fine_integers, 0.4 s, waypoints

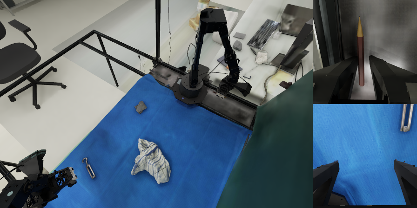R -160 -277 132, -1 -1 -100, 29 96 -1, 65. L 167 567 8, -1 1 -100, 2 -100 -1, 12. Camera 131 -87 761, -29 42 -86, 83 56 0
-15981,-27748,13216,-4631,-31033,153,6521,16682,56734,811,-31308,-271,103,1219

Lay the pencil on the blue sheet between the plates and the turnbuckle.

-15961,-27768,13226,-4666,-31087,163,6550,16858,56611,873,-31361,-201,74,0
